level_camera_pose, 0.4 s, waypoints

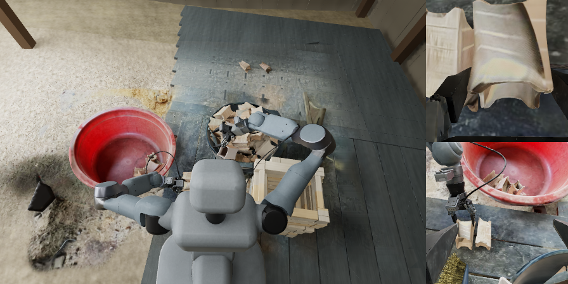R 21 1150 684, -77 64 0, -5 -6 100, 95. L -162 1557 542, 57 81 14, -1 18 -98, 71. Camera 1618, 2 86 50, 100 -2 0
R505787421423564500495494600095 L459889386557581514499518402071

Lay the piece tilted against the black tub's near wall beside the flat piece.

L459893386557581514499518402035
